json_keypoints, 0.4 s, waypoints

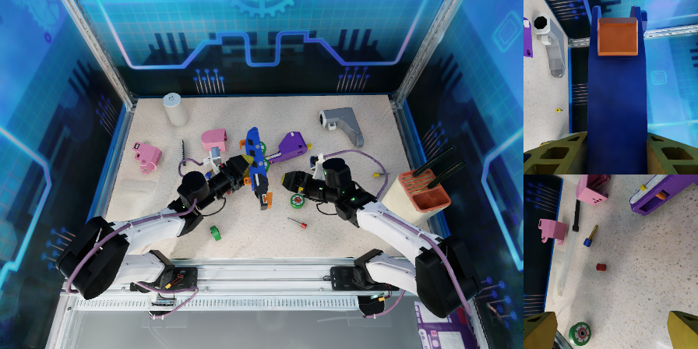R 262 -87 146, 48 71 -51, 13 -63 -76, 70. L 280 35 237, 64 -77 2, -8 -4 100, 33. Camera -164 -8 951, 49 1 -87, 0 -100 -2
{"right": {"points": [203.8, -172.7, 206.9, 256.0, -58.8, 180.2, 267.6, -115.5, 111.7]}, "left": {"points": [203.5, 127.8, 234.1, 277.8, 34.3, 263.0, 282.2, 36.4, 210.5]}}

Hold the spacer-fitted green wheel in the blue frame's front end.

{"right": {"points": [203.3, -161.4, 203.7, 239.6, -69.8, 121.3, 265.4, -152.4, 91.7]}, "left": {"points": [203.5, 127.8, 234.1, 278.4, 34.5, 256.2, 281.6, 36.1, 217.4]}}
